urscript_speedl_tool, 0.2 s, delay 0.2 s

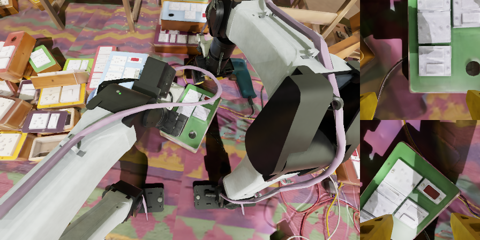R 105 402 334, -4 99 16, 97 0 24, 56. L -33 421 197, 18 91 36, 89 0 -45, 85. Camera 564, 2 91 41, 100 -2 0

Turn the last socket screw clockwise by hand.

halt
